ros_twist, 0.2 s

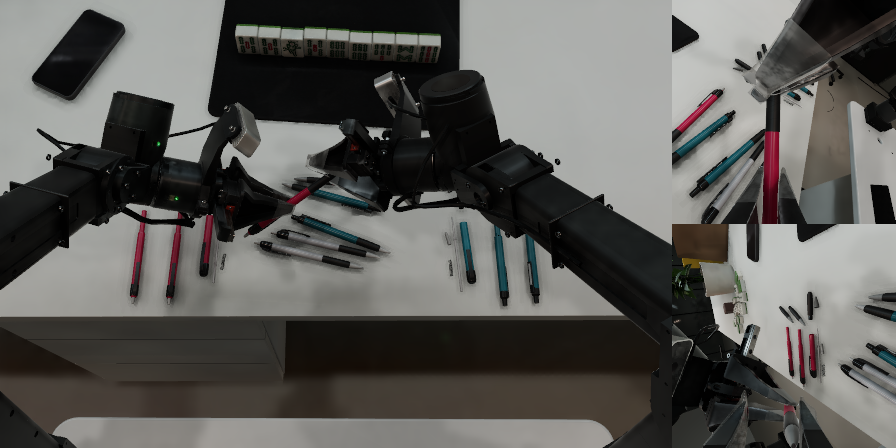R 346 11 156, 21 84 -50, -11 -49 -87, 33. L 314 64 126, 0 -91 -41, -83 -23 51, 10. Camera 0 1 850, 37 0 -93, 0 -100 0

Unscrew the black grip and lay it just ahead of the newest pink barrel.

right_twist: {linear: {x: -0.022, y: 0.017, z: 0.008}, angular: {x: -0.14, y: 0.21, z: 0.52}}
right_gripper: {position: 0.033}
left_twist: {linear: {x: -0.001, y: 0.019, z: -0.013}, angular: {x: -0.12, y: -0.65, z: -0.23}}
left_gripper: {position: 0.000}
